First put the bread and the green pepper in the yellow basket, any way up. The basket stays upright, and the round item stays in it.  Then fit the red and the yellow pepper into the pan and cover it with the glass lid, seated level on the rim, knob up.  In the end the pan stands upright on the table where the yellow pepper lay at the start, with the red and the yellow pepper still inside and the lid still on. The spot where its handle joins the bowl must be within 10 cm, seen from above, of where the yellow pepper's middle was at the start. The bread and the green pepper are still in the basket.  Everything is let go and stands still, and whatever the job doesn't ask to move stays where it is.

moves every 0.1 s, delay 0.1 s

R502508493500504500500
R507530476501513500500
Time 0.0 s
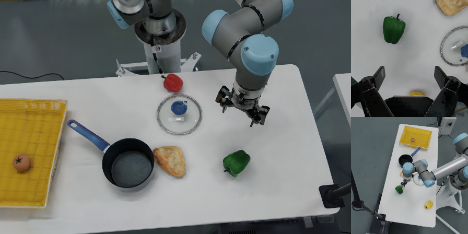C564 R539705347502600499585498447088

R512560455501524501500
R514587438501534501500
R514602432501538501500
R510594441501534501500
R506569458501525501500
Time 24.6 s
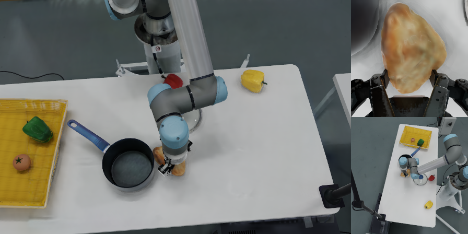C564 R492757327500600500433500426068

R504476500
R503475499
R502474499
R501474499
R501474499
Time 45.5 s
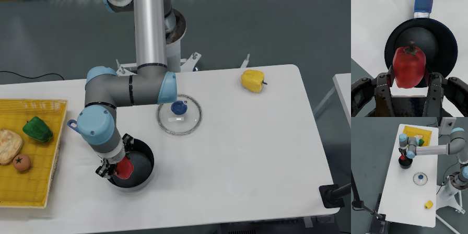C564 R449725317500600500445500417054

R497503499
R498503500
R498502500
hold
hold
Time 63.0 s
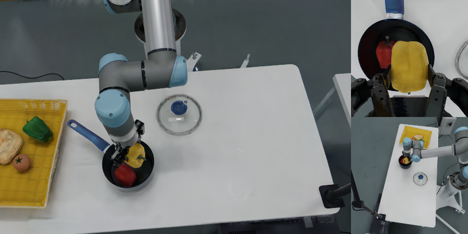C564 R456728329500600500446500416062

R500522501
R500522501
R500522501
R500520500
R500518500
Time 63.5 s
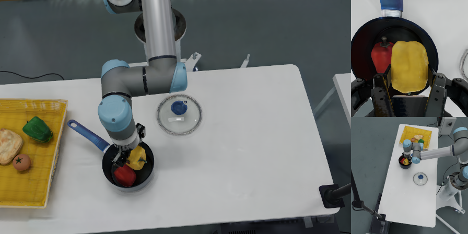C564 R456735329500600500446500416062

R500516500
R500515500
R500514501
R500514501
R500514501
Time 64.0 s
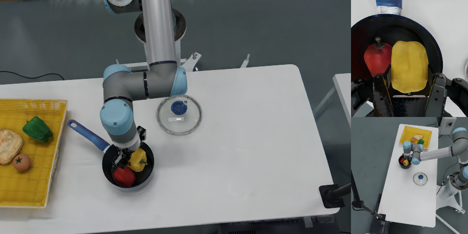C564 R456740329500600500446500416062

R500514501
R500512500
R500510500
R500507500
R500505500
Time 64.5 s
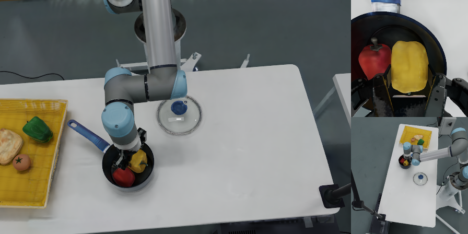C564 R456743329500600500446500416062

R500503501500500500514
R500502501500500500507
R500501501500500500507
R500500500500500500507
R500494500500500500507
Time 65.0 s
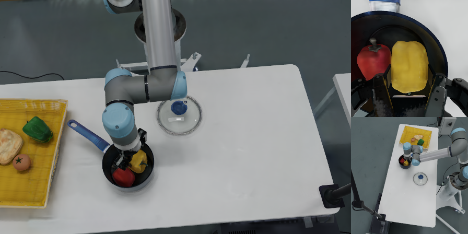C564 R456744329500600500446500416067

R500488500
R500482500
R500477499
R500474499499500500519
R500473499499500500519
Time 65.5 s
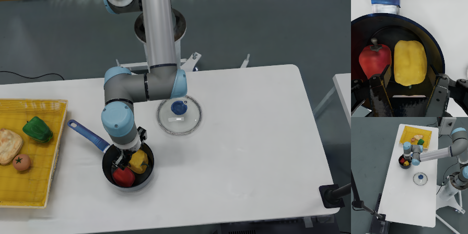C564 R456741329500600501446500416069

R500478499499500500519
R500484499500500500519
R500489499500500499507
R500493499
R500495499
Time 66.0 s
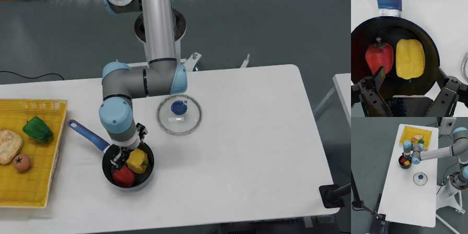C564 R456737329500600501446500416088

R500495499
R500496499
R500497499
hold
hold
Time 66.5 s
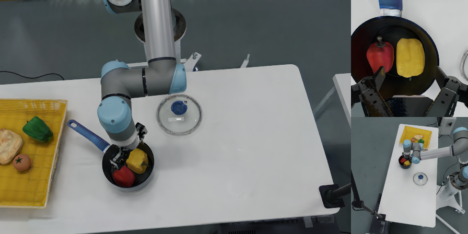C564 R456735329500600501446501416088

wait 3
R508501506
R527500520
R554499542
R579500567
R595502591
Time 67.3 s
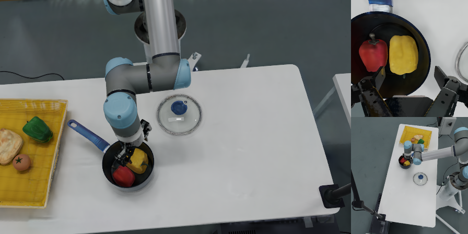C564 R462735333500600500446501416088

R577503578
R575507590
R566510594
R558512595
R545512581
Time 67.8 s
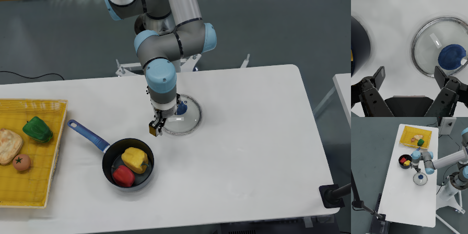C564 R485736359500600500446501416088

R529509557
R517507535
R508504519
R504502509
R502501505
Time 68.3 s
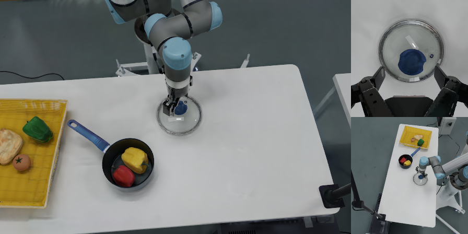C564 R494738376500600500446500416088

R501501502
hold
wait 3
R500505500
R500509500
R500514500
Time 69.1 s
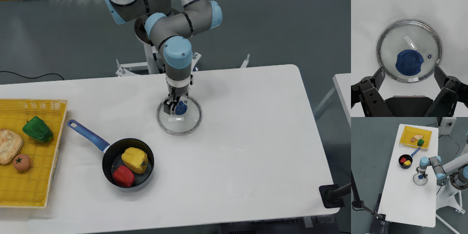C564 R494738377500600500446500416088

R500517500
R500518500
R500519500
R499518500
R499517500
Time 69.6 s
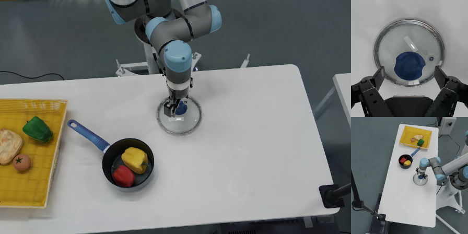C564 R494743377500600500446500416088

R499515500
R499514500
R500512500
R500511500
R500508500
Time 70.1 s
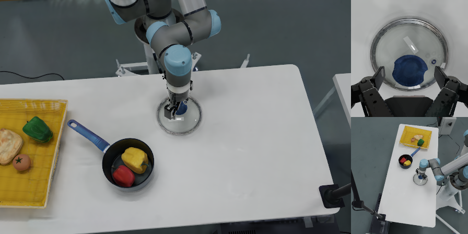C564 R494747377500600500446500416088

R499505501
R499503501500500501460
R499501501500500501460
R500501500500500501460
R500500500
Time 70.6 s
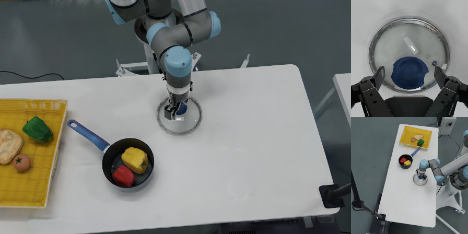C564 R494749377500600500446500416082

R500500500500500500460
R500500500500500500460
R499500500500500500460
R499499500500500500460
R499494500
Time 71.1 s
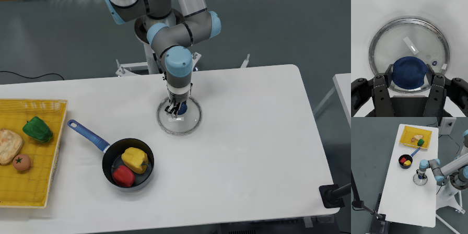C564 R494749377500600500446500416061

R500489500
R500484500
R500480499
R500478499
R500477499
R500477499
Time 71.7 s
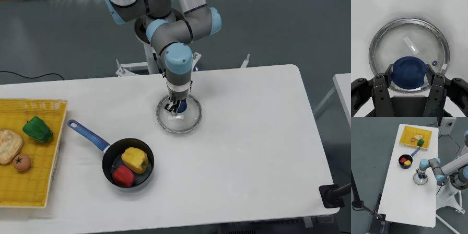C564 R494744377500600500446500416061

R500476499
R500476499
R500476499
R500477499
R500477499
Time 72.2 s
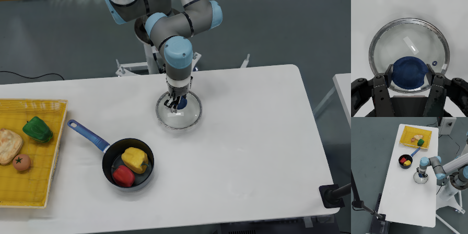C564 R494738377500600500446500416061

R500477499
R500477499
R500476499
R500476499
R500482499
